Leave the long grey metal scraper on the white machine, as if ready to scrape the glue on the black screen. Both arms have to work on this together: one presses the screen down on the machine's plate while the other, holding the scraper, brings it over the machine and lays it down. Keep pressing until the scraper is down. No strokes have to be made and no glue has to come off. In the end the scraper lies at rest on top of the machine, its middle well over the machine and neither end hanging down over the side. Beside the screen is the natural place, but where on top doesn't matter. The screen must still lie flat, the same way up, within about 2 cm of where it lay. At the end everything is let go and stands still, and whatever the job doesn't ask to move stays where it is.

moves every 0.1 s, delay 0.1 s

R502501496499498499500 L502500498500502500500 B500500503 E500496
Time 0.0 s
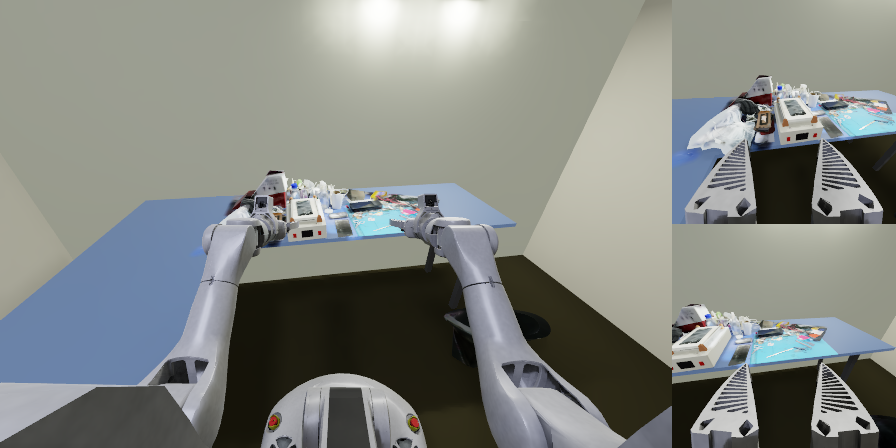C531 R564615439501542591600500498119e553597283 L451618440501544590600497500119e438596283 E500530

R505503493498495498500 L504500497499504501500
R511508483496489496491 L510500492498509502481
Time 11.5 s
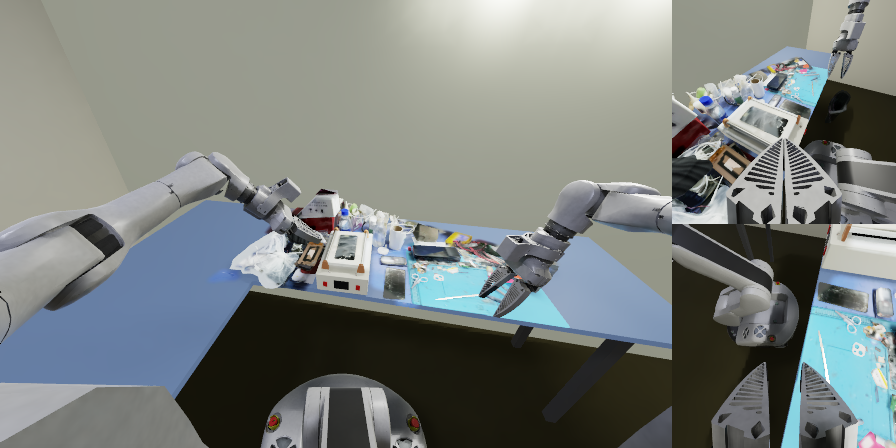C531 R608636369466594498495501600060e620544289 L487608406568571519528498404000e405538310 E500530

B523498509
B523498509
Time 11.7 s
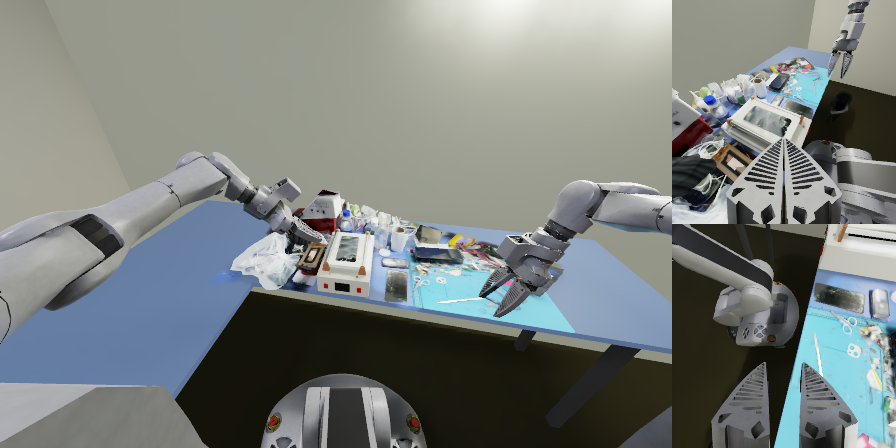C531 R608636372466594498495501600060e620543292 L487608409568571519528498404000e406538313 E500530

B522498510
B522498510
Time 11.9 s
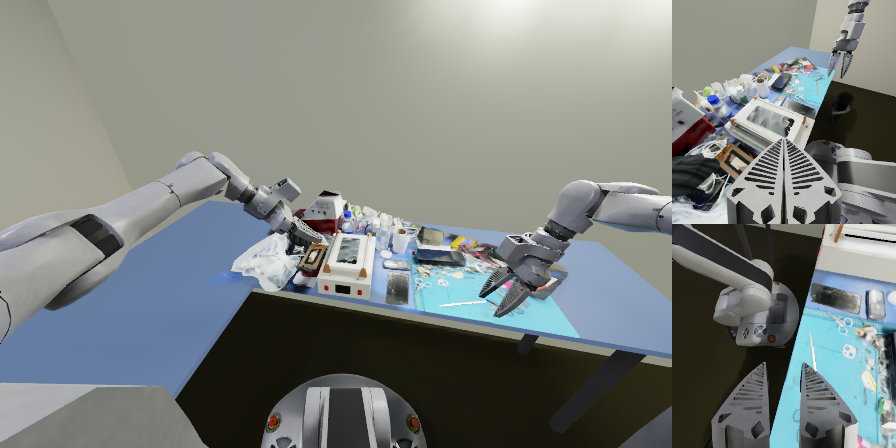C531 R606639371466594497494501600060e619547291 L485611407568571519529498404000e404541311 E500530

B522498510
B523498510
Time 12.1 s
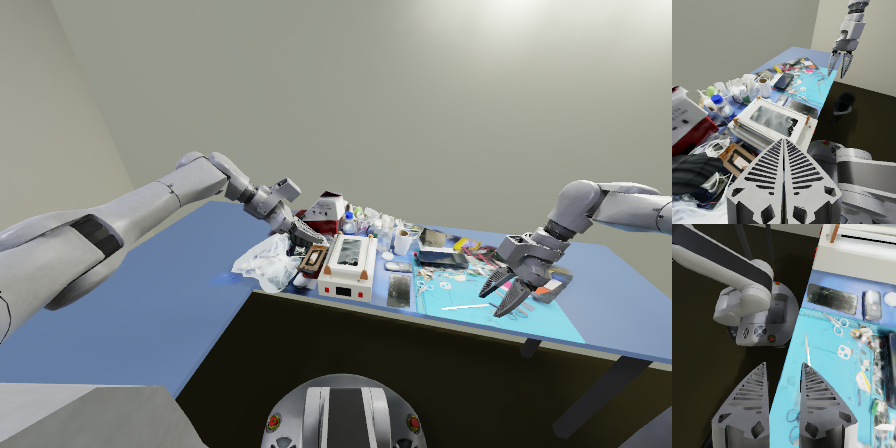C531 R608639370466594497494501600060e621547290 L487611405568571519529498404000e406541309 E500530

B523499509
B523499509
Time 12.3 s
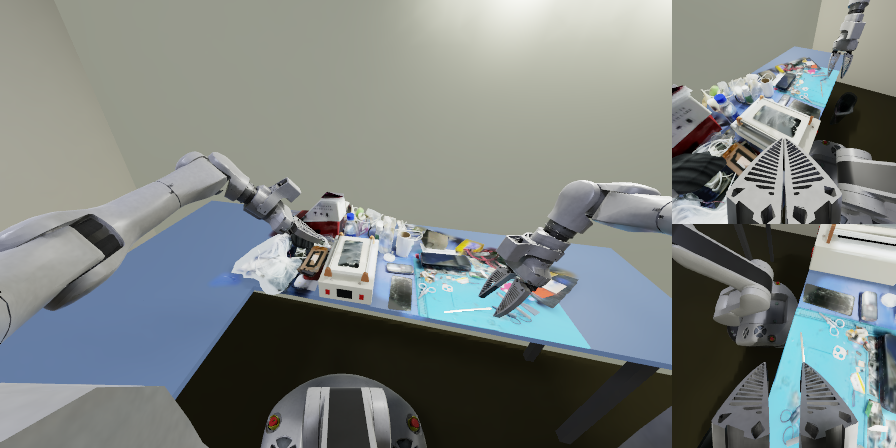C531 R608636375466594498495501600060e620544295 L487608413568571518528498404000e405539317 E500530

B523499510
B518499507
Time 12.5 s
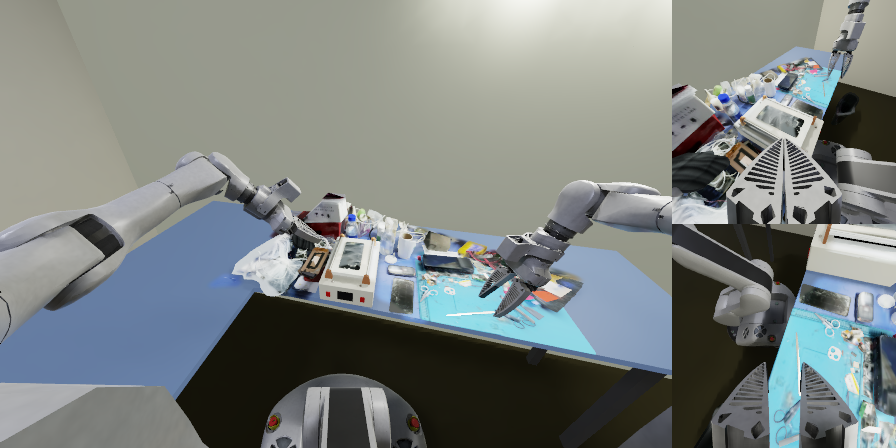C530 R611638368466594498496501600060e623546288 L490610406568571518528498404000e408541310 E500530

B513499504
B508499502
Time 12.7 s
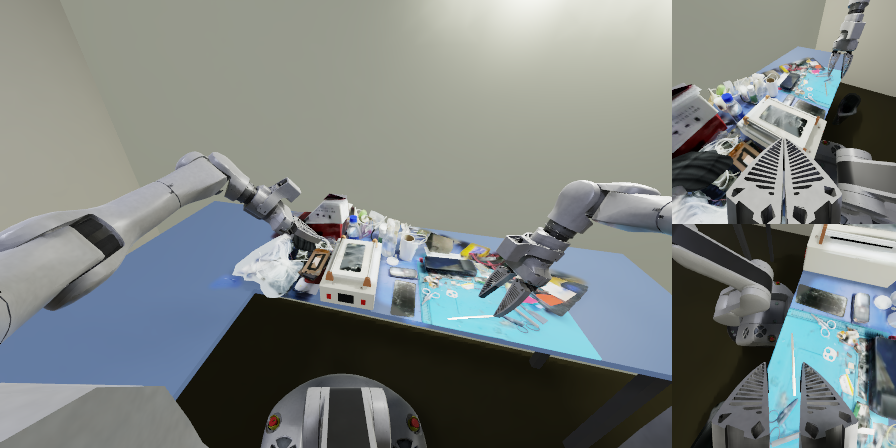C529 R608629372466594497494501600060e621537292 L486602407568571520529498404000e406532310 E500530

hold
hold
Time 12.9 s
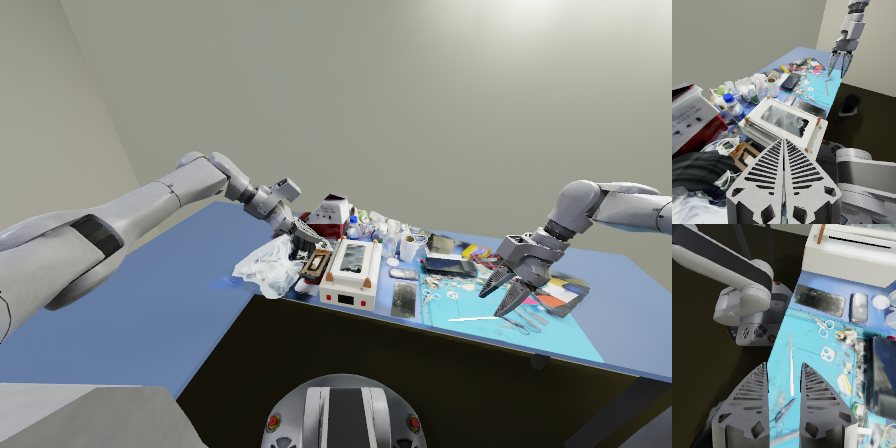C529 R608629371466594497494501600060e621537292 L486602407568571519529498404000e406532310 E500530

hold
hold
R498506503500500500471 L510504503
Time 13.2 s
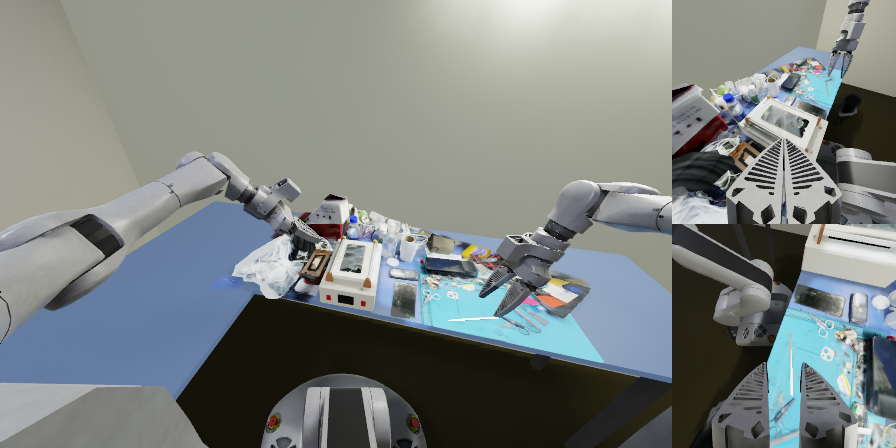C529 R608629371466594497494501600060e621537292 L486602407568571519529498404000e406532310 E500530

R497512505501500500471 L522508507
R495517505501499500488 L531512508
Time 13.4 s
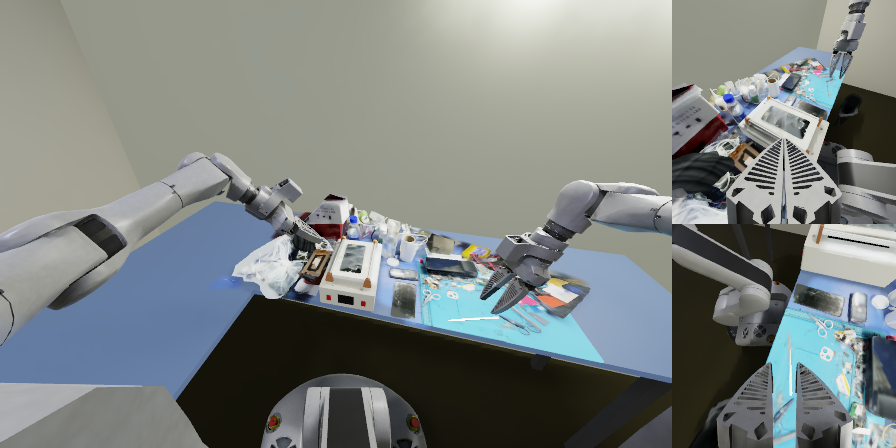C529 R607630372466594498494500600035e620538292 L489603408568571520529498404000e407532311 E500530

R496519503 L533514510
R495520504 L534515510
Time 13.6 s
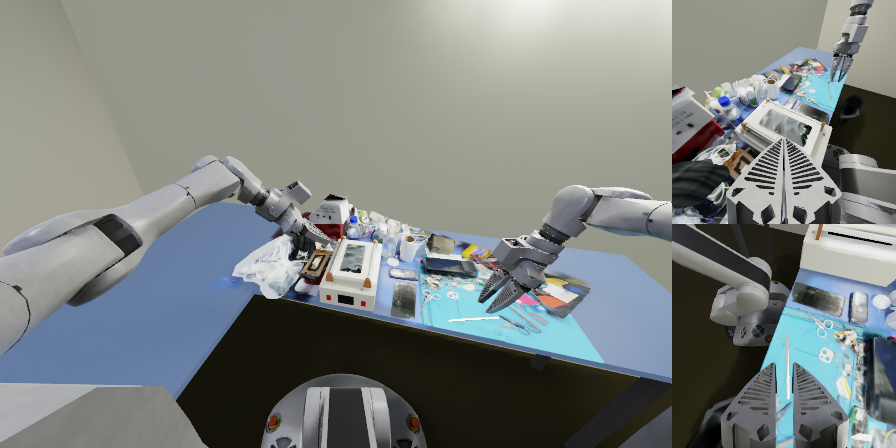C529 R607633373466594498494499600029e619539293 L495605409568571520529498404000e411533314 E500530

R497515503e493500508 L524509507e517496511
R496515502e494499508 L523511506e518495511
